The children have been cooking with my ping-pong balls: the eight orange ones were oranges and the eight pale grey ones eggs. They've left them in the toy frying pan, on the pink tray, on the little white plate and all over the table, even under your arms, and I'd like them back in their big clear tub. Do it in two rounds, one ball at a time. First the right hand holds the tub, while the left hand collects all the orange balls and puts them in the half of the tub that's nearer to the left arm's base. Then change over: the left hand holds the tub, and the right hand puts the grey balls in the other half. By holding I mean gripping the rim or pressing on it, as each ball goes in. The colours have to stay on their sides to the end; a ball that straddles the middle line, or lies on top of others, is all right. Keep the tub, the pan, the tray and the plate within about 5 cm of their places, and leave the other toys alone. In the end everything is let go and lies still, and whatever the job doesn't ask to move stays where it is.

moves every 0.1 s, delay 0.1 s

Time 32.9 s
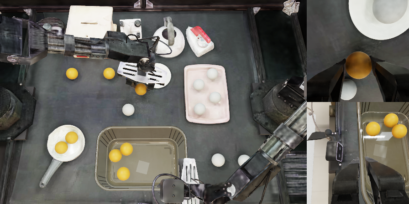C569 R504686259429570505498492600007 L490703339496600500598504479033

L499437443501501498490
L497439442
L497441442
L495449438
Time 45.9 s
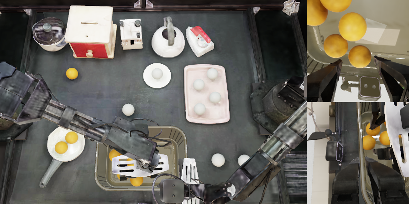C569 R504686259429570505498492600007 L487704269484598488598517508048

L486453528503501497500
L479449542505501497500
L474450552506501498500
L468458561507502498509
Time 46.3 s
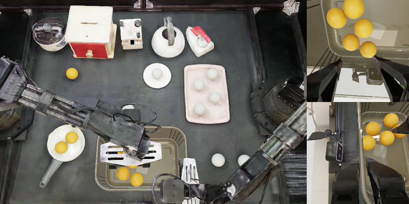C569 R504686259429570505498492600007 L482687277487599492599513505048

L463466566507502498509
L459483570507502498505
L457496572507502497500
L457510571507502497500
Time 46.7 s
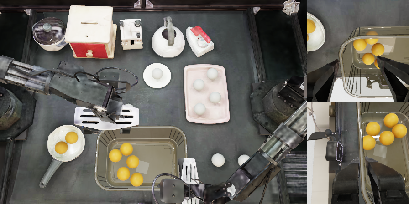C569 R504686259429570505498492600007 L468675299491600500600509502057

L456518570507503498500
L456527569507503499500
L456531569507502499500
L456533567506502499500
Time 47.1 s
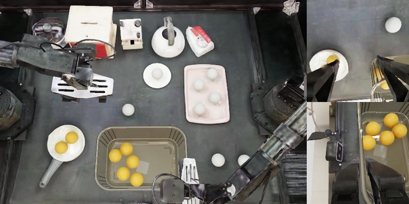C569 R504686259429570505498492600007 L451680324497600508600503497057

L456534566506503500500
L455536565506503500500
L455538564506503500500
L463539552504502501500
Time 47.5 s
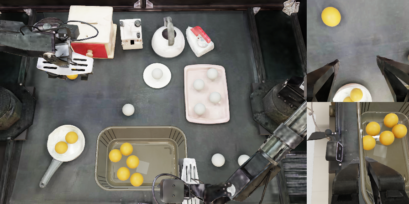C569 R504686259429570505498492600007 L438688344501599514600500492057

L471540541503501502500
L482529522
L489518509
L492512501499500503500
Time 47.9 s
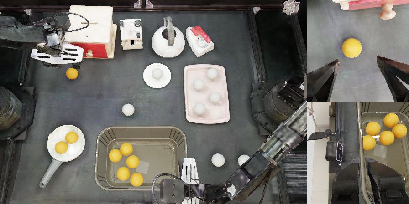C569 R504686259429570505498492600007 L431696357503598519600498491057

L493511500499500503500
L493510500499500504500
L493510500499500504500
L494508500
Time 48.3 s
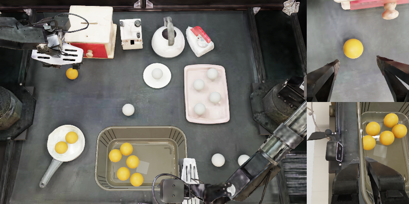C569 R504686259429570505498492600007 L430698356503598518600499490057

L496505500
L498502500
hold
hold
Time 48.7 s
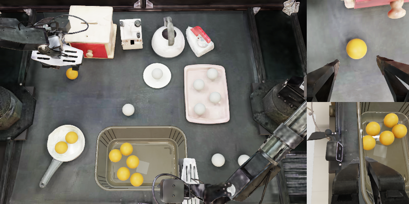C569 R504686259429570505498492600007 L429699356500598518600501490057

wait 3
L500514503
L500528506
L501533506
L501531506
L502518503
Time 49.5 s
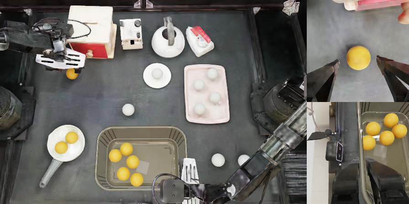C569 R504686259429570505498492600007 L429708358500598517599502490057

L500508501
hold
hold
hold
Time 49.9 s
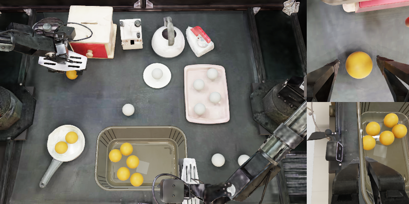C569 R504686259429570505498492600007 L429711359500598518599502489057

hold
L501500500500499499465
L500500500500499499465
L503487494500500500468
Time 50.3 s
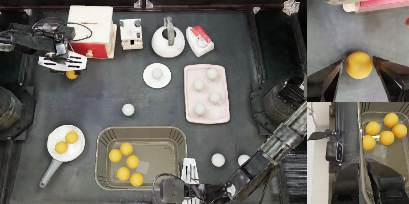C569 R504686259429570505498492600007 L429712359500598518600501490039

L504475489500500501480
L518462472500502501480
L531455459501504501480
L539454448501506502490
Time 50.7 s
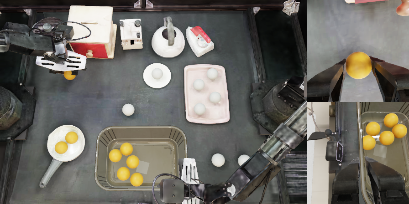C569 R504686259429570505498492600007 L432702351497598517599505491033

L541455444501506502490
L541457442500505503490
L540459442500505504490
L541460441500505504490
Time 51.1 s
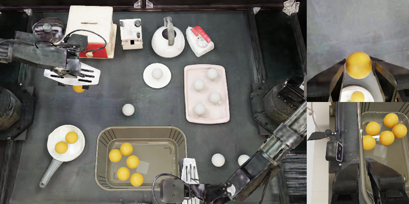C569 R504686259429570505498492600007 L444689335494598518599509487033

L541461440501505504490
L542466438501505503490
L542469436500505503490
L543480436500505503490
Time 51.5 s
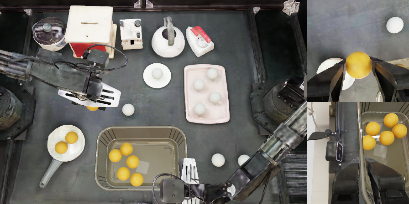C569 R504686259429570505498492600007 L459678316489597520597515483033

L545489435501505504490
L545511443501506504490
L544528452501506504490
L540543471501505503490
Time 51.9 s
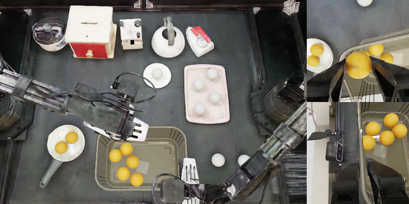C569 R504686259429570505498492600007 L475680296483596522595522478033

L536549485501504502490
L529547496501504501490
L525541502501503499490
L519529504
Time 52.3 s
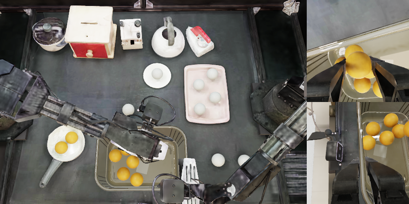C569 R504686259429570505498492600007 L486700292478594525592528474033

L514521504499501498490
L510508502
L507498500
L506492498
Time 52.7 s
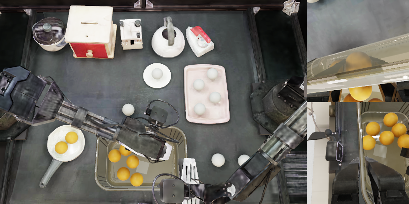C569 R504686259429570505498492600007 L488709294478594525592529474033

L506491498499501497490
L506490498499501497490
L504491498
L503492499
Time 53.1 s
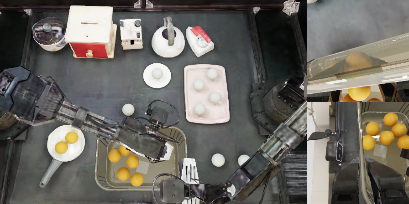C569 R504686259429570505498492600007 L489709294478594525592528473033

L502493499
L501494499
L501495500
L501497500
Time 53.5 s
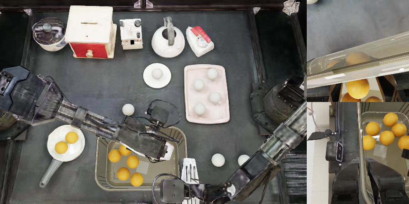C569 R504686259429570505498492600007 L490708293480595525592527473033

hold
hold
hold
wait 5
L500499500500500500517
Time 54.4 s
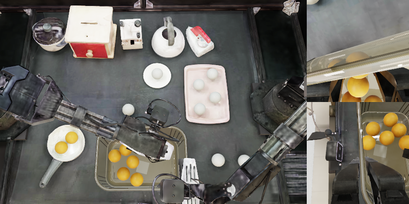C569 R504686259429570505498492600007 L490707293480595525592527473033

L500500499500500500517
L500500500500500500513
hold
hold
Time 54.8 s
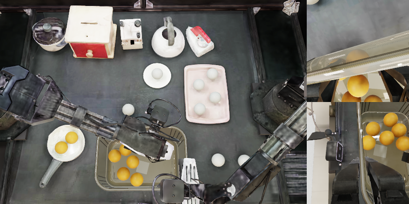C569 R504686259429570505498492600007 L490707293480595525592527473048

hold
hold
L498488498
L496475496499502500500
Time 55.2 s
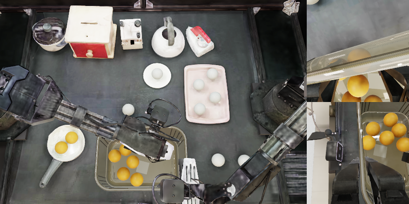C569 R504686259429570505498492600007 L490707294480595525592527473048

L489463493497505499500
L483456489496507499500
L470450484494511499500
L460448482493514500500
